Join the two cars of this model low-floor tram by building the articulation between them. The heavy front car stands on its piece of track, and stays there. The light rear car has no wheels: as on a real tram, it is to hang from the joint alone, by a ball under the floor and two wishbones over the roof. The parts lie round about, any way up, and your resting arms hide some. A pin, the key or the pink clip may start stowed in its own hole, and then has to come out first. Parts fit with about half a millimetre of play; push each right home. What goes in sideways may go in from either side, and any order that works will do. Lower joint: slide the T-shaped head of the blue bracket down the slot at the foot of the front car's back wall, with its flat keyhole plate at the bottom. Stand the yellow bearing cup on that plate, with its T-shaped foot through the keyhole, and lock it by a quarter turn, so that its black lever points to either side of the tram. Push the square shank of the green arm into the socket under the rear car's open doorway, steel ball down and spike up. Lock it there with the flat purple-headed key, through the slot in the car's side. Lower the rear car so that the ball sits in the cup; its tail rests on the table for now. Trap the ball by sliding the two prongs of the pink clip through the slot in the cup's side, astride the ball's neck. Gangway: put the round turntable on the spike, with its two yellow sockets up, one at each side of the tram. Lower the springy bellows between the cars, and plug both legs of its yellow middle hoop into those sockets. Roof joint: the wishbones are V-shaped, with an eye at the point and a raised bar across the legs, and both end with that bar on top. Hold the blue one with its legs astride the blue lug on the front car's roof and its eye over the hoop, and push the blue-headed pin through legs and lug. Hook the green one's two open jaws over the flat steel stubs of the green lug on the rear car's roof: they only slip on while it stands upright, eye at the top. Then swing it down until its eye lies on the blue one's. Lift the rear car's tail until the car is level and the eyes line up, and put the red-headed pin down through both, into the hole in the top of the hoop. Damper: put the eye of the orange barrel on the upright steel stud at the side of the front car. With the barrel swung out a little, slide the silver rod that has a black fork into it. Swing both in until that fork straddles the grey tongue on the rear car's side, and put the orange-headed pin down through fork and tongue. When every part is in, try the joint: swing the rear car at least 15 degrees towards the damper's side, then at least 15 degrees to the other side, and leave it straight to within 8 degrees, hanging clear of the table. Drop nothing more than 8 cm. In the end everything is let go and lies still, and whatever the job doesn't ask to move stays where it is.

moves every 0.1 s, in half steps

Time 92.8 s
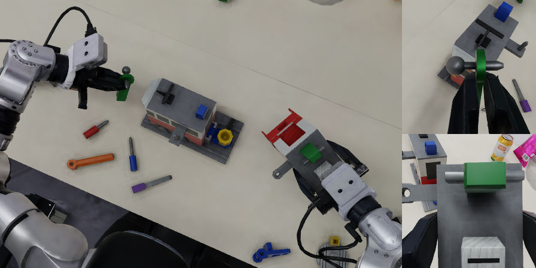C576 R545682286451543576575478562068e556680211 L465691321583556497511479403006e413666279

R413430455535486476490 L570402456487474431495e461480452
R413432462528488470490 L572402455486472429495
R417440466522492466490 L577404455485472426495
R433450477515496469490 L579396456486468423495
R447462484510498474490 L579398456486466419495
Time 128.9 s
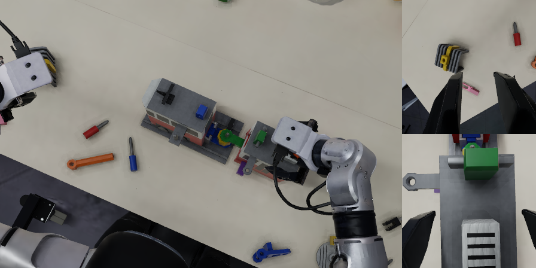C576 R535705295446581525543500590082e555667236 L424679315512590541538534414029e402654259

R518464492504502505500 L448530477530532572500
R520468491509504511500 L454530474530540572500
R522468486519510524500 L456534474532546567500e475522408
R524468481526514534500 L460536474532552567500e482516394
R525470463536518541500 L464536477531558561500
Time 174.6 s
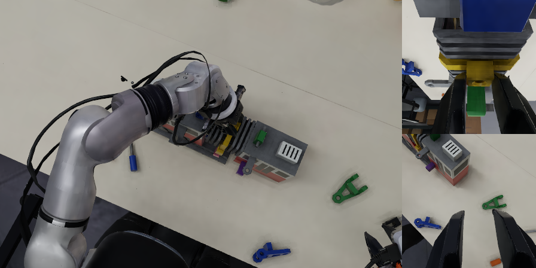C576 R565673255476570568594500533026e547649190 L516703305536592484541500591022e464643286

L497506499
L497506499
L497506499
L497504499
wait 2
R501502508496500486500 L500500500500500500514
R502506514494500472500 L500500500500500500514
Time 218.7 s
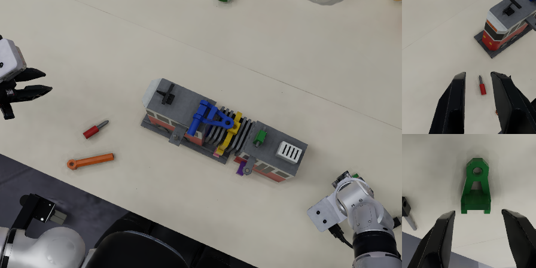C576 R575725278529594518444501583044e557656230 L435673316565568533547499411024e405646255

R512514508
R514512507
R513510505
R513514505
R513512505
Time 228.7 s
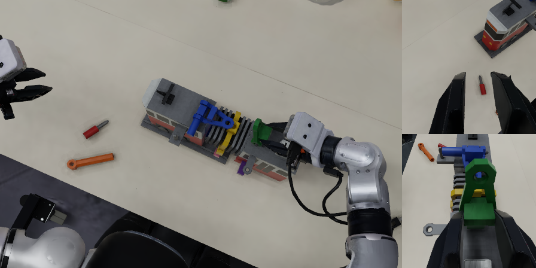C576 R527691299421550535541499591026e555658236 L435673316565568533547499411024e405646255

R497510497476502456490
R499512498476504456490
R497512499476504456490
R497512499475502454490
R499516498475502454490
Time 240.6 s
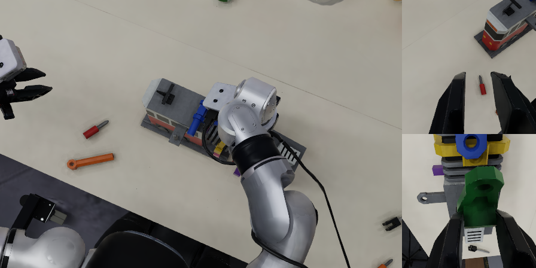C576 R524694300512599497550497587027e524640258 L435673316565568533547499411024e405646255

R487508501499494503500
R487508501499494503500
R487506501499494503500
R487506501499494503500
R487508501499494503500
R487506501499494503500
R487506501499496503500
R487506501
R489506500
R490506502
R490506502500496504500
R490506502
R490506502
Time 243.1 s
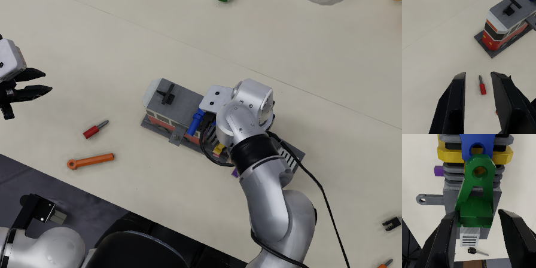C576 R523695299511599496547499588038e524640259 L435674316565568533547499411024e405646255

R507490501
R503488503
R507472501
R511458500
R520448496
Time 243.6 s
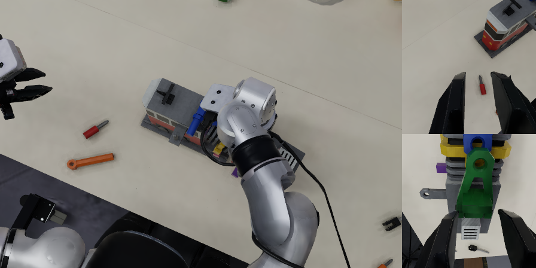C576 R523693299510599496548499588037e524639258 L435674316565568533547499411024e405646255

R531444495
R527460497
R515478500
R510490502
R510490502
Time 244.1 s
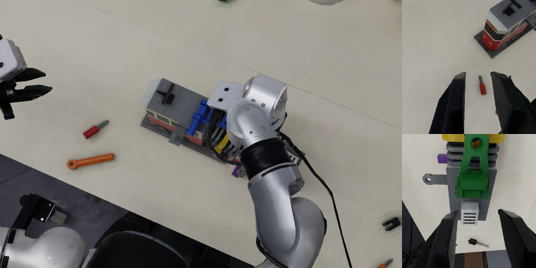C576 R526687298510599496548499588037e525636256 L435674316565568533547499411024e405646255

R511490504
R509490505
R506492504
R503494503
hold
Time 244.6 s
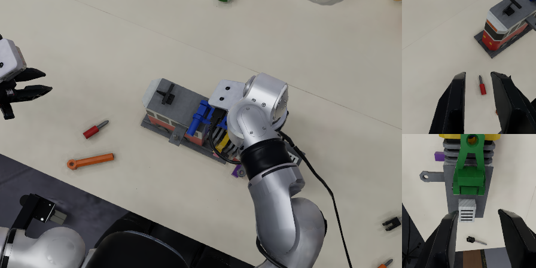C576 R527686298511599497548497588037e526635255 L435674316565568533547499411024e405647255

hold
hold
R513496499512510501500 L498524505495504502509
R524492496521518502500 L497548512488510503509
R537490484533528511500 L491584510485516505506
R542490475542530516500 L486606504484518503500
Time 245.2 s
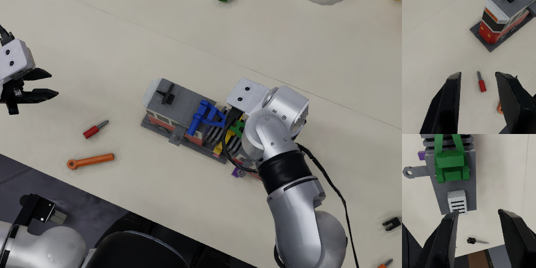C576 R535683297510599512560484578037e533633248 L434684317566572524540493409033e405648259

R553488457546532526500 L482624484487514501500
R549490448545524533500 L481632471492510497500
R557490431542520541500 L483632455499498492500
R554492424537516545500 L488628448505490487500
R548484411534512548500 L492606451511474484500
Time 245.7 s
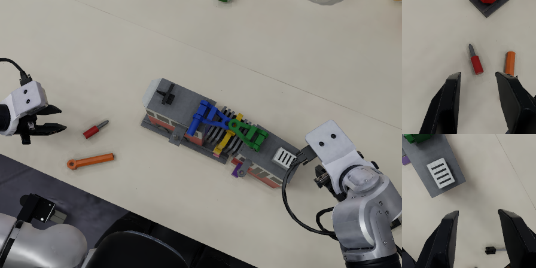C576 R552680284494590543582481553037e552637222 L431710310567572517537487408033e406650263

R549480402531510550500 L496588456513462485500
R553478396527512541500 L501558471513456485500
R545474399523514532500 L502542479511456486500
R533472411519514522500 L510530498509468492500
R525468423517514514500 L514530507505478496500
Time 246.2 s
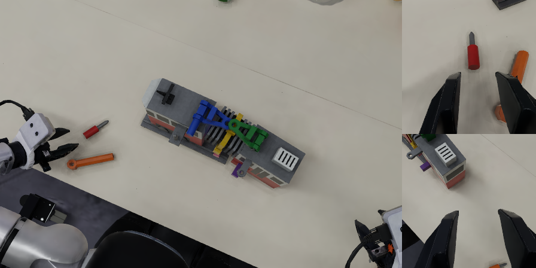C576 R564675261475572564593500536037e551652195 L432724304567562541558490419033e406655266

R511478456509506505500 L509520505502490499500
R500486485e490494487 L497512499498494501500
R492494501498496496500e497484497 L491504495
R490490507501494497500 L491506495
R488486512505492498500 L492506492
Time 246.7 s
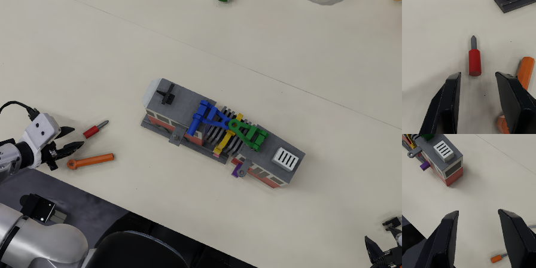C576 R567673254477570568595501531037e549654191 L434726306566561544561491421033e406657268

R488494507502494499500 L491504495
R491498504 L493504494
R495500502 L494502496
L497500497
hold
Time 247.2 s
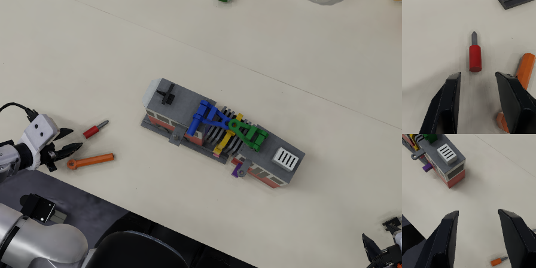C576 R566672255476569568594501533037e549653191 L434727305565562544562491422033e406657268

hold
hold
hold
L507508506
L511514510501498502500
L516520517
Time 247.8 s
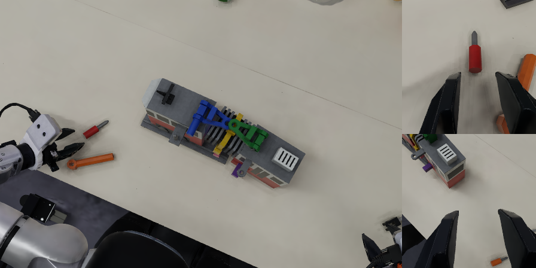C576 R566672255476569568594501533037e549653191 L434728306564562545563491423033e406658268

L519520518
L515512515
L513508514
L511508515
L515510515
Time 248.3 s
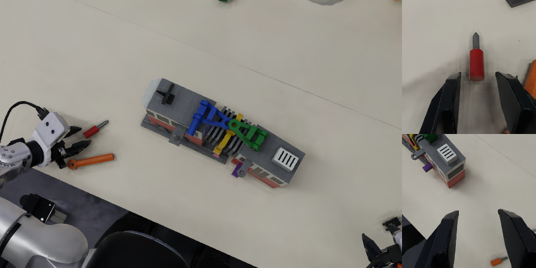C576 R566672255476569568594501533037e549653191 L437731308564563544563491423033e407660271

L515510515
L515508513
L515508513
L512506512
L509502511
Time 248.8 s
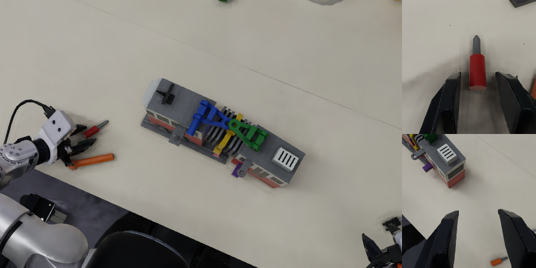C576 R566672255476569568594501533037e549653191 L439733309564563545563491423033e408662272

L506500508
L505498507
L505498507
L505498507
L504498505
L503500503
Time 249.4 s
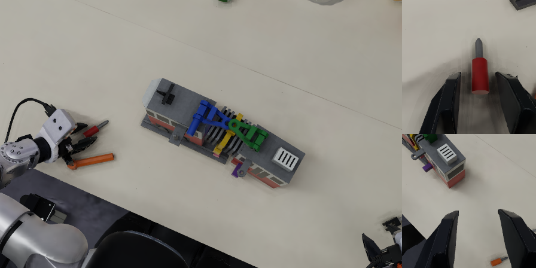C576 R566672255476569568594501533037e549653191 L439733310564562545563492423033e408662273

hold
hold
L500500500500500500467
L500500500500500500467
L500500500500500500481
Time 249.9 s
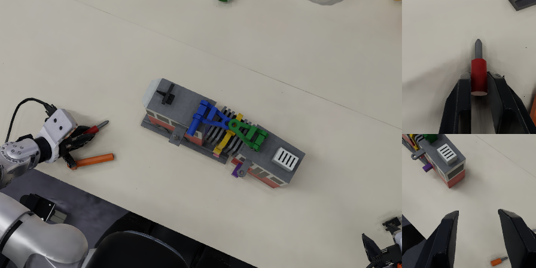C576 R566672255476569568594501533037e549653192 L440733310564562545563491423015e408662272

L500500500500500500486
L500500500500500500486
L500500500500500500486
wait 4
R487506521496486502515 L500480500
R475512542493474503515 L500460500
R456528569493454510508 L503452497506508499490
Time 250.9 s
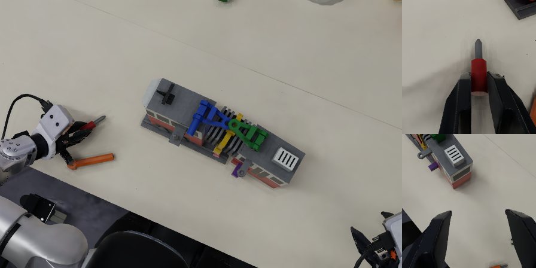C576 R562674260468571562590502544051e551651197 L439729312563562547564493423015e408660271

R449538583494446516500 L509460490512518497490
R444556586502442519500 L519456489524534496490
R445562583511444519500 L521446493537544495490
R449564573520456515500 L525440491547554497490
R450556570526464508500 L531434491552560499490
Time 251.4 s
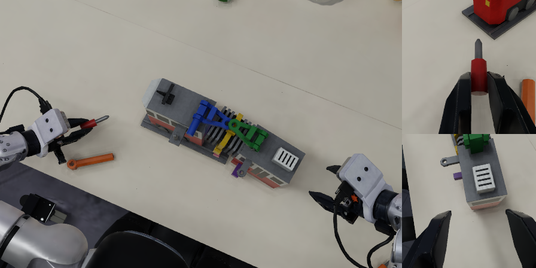C576 R550688277439568540564513576051e557647217 L442720310575552542545507411015e407658269

R458544558524474500500 L543434488553566501490
R464536553522482495500 L545436487554566504490
R474522540516492493500 L549438487553566507490
R479518531511496495500 L553440486554564509490
R480516524507500495500 L555444487554564513490
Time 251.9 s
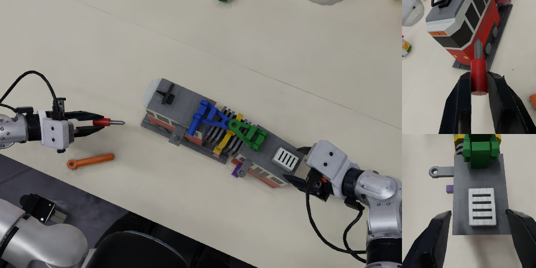C576 R540698287433563538552504585051e557651227 L451707307589542519498545410015e408657270

R478520520 L557448486555562515490
R481518517 L558450488556560517490
R479520518 L559452489556558519490
R490512513e502512504 L566454491557556521490
R501502506e502510499 L569456489556556523490
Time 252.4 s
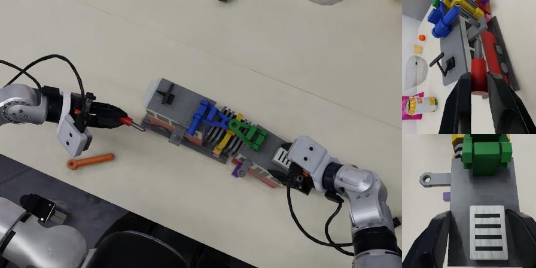C576 R534704290433563538551503586051e557654230 L465695305585552496453574451015e410654273

R507490506 L572458490557556525490
R508490503 L576458493560554526490
R509490505 L576460495560552526490
R509492505 L577460497560550528490
R506494504 L576462499562548527490
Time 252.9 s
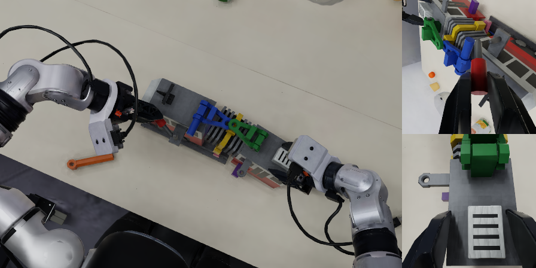C576 R534704290433564538552502586051e557654230 L481688304569572490429570509015e418652280

R505494502 L575462502562546527490e559494544
R503496503 L575466502565544528490e569492544
L579458505566542526490
L575458511568540525490
L573464512564538526490
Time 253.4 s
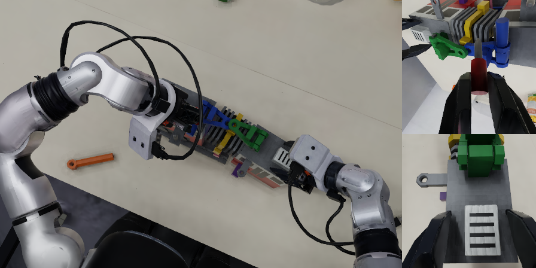C576 R535703291434564539552501585051e557654230 L498682304550586506429536561015e434649289

L562472512559534524490
L555472515555528520490
L545476513546524515490
L540476511541522513490
L524480509525512507490
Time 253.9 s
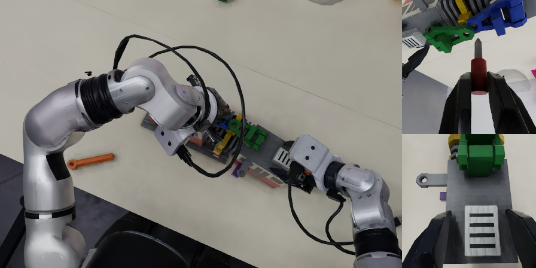C576 R535703291434564539552501585051e557654230 L508679306540588526442502581015e448644290

L511484506513504501490
L505486502
L506486499
L506486499
L506486499
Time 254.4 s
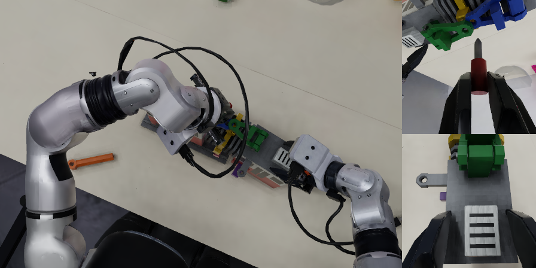C576 R535703291434564539552501585051e557654230 L509678306540587528443500582014e450644289

L504490500
L502494499
L502496499
hold
hold
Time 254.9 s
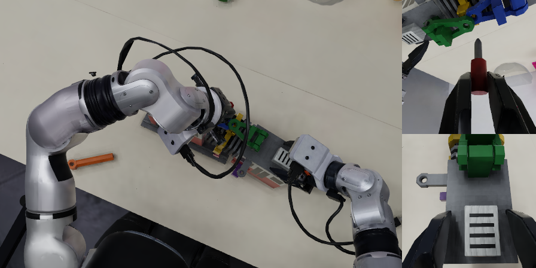C576 R535703291434564539552501585051e557654230 L509677306541586529443499582014e450643289

hold
hold
R499500503501500502460
R495502504501500502460
R497502503501500502462
R496502502501500502473
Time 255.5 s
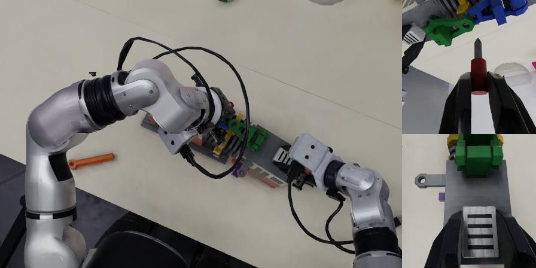C576 R535703291434564539552501586028e557654230 L509677306541586529443499582014e450643289

R496502502501500502473
R496502502501500502473
hold
hold
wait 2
R495498502499500498490
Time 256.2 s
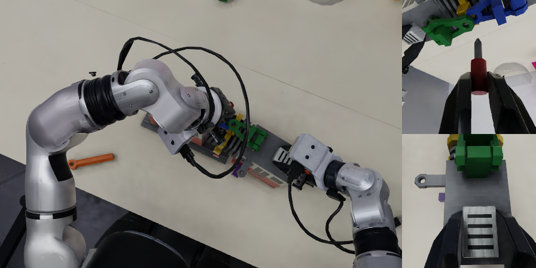C576 R535703291434564539552501586028e557654230 L509677306541586529443499582014e450643289

R492496501498500495490
R490494502497500493490
R490494502496500491490
R490492502496500491490
R488492503497500488490
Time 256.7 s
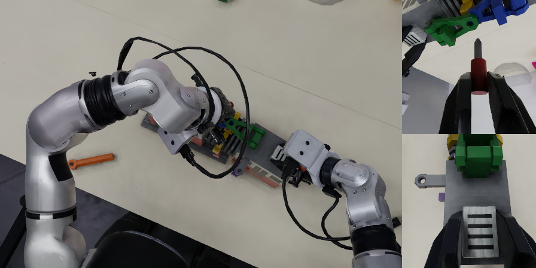C576 R534701292437568538553500585028e556652230 L509677306541586529443499582014e450643289

R488492503497498488490
R488492503497498488490
R493496503499498492490
R496498502
hold
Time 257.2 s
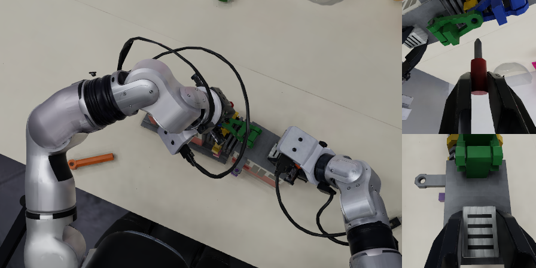C576 R532700292441571537553499585028e556650231 L509677306541586529443499582014e450643289

hold
L502516499499500498490
L505530496498498495490
L505538496499498494490
L505532496499500494490
L505518496
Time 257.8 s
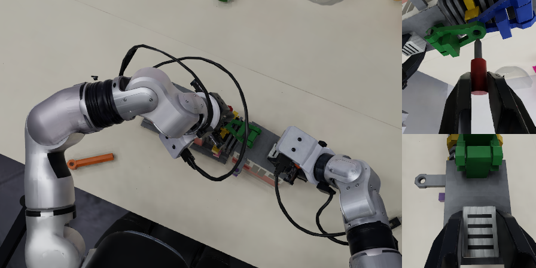C576 R532700292441572537552499585028e556650231 L510683306543586529442502581014e448647291

L503508497
hold
hold
hold
hold
hold
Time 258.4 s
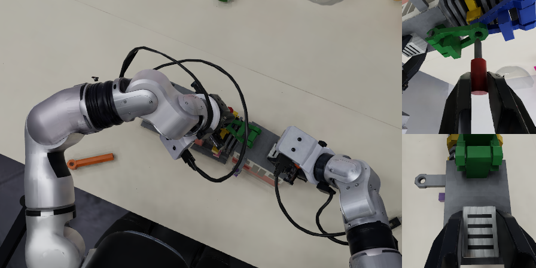C576 R532700292441572537552499585028e556650231 L510684306543585529442502581014e447648291

hold
hold
R500500500498500501490 L501500502
R501500502496500502490 L502500504
hold
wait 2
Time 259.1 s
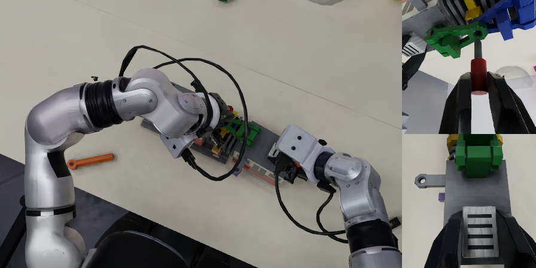C576 R532700292441572536551499586028e555650231 L510684306544585529442502581014e447648291

hold
hold
hold
hold
hold
R502502499499500503490
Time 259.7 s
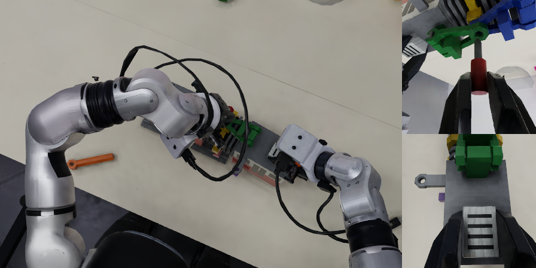C576 R532700293441572536552500585028e555650232 L510684306544585529442502581014e448648291

R503502501
hold
hold
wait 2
L498504501
L498506501
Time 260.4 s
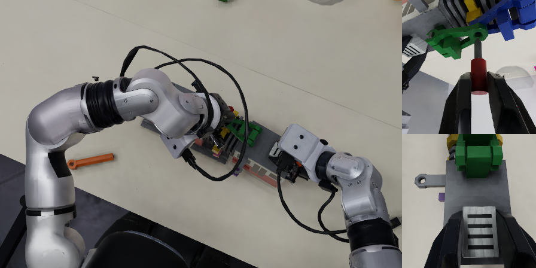C576 R533700293440572536552501585028e555650232 L510684306544585529442502581014e448648291

L498508501
L498508501498500501490
L498510501
L498512501
L498514501
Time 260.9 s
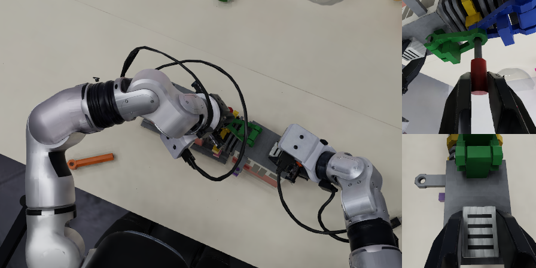C576 R533700293440572536552501585028e555650232 L510686306543586528442502582014e447649291

L500512500
L502512499
L502512499
L501510497
L499504498
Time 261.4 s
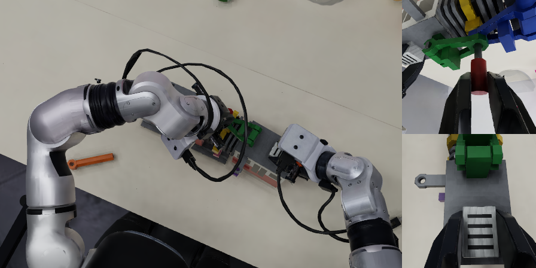C576 R533700293440572536552501585028e555650232 L510688306543586528442502582014e447650292

hold
hold
hold
L500506500
L500512500
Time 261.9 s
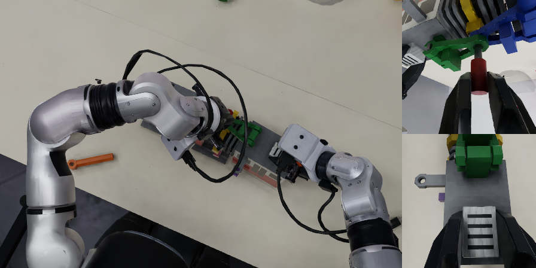C576 R533700293440572536552501585028e555650232 L510688306543586528442503582014e447651292

L499514503
L500514500
L498516501
L498516501
L498514501
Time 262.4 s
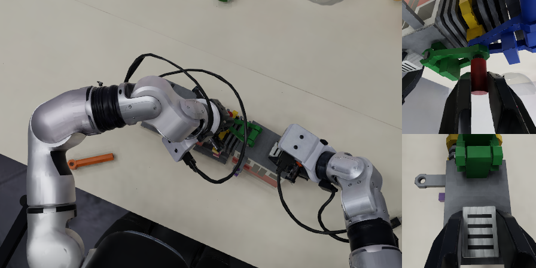C576 R533700293440572536552501585028e555650232 L510691306544586528442503582015e447653292

L500514500
L498510501
L498506501
hold
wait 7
R500500500500500500514 L500502500500500500524
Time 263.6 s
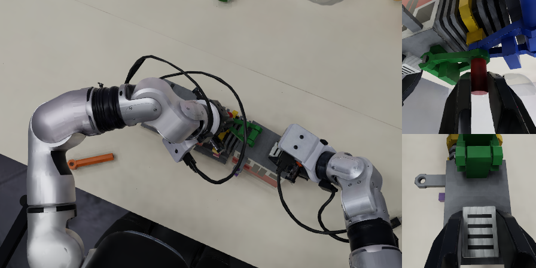C576 R533700293440572536552501585028e555650232 L510693306544585528442503581017e447653292

R500500500500500500514 L500500500500500500524
R499500498500500500512 L501498502500500500519
R501496497 L503492501
R509486492 L497480497
R519476487 L490468491
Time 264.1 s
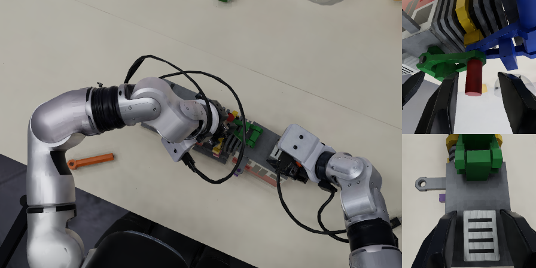C576 R533700293440572536552501585041e555650232 L510693306543586528442502582037e446653292

R524470485 L485462485
R526470484 L483460481
R530468483501504502500 L479464481497492497500
R531466482502508505500 L473470483495484498500
R543460473503516512500 L461476480489466496500
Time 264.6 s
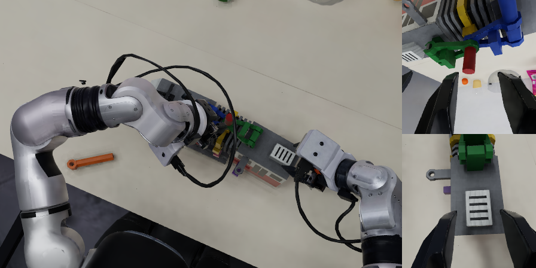C576 R539693288440570538555501584041e556648225 L504684304542585531436503577037e440649290

R553452466504524518500 L449478479487454495500
R574444454501534517500 L429484479480438494500
R585442445498540514500 L420490478476430495500
R591448429493548505500 L413500481473424494500
R588456417491550500500 L413506481472424495500
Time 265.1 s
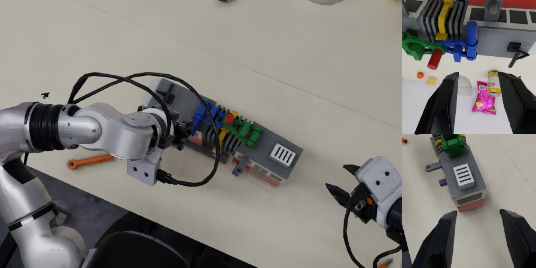C576 R557680276449565556577506564041e555647210 L487681301528588538408514537037e428646285

R570466406490550491500 L411514487472424495500
R548470405491546489500 L412518489470424496500
R520472412495540489500 L412524489471424498500
R509476422495534489500 L411530491471422498500
R498484455497518493500 L411538491471422499500
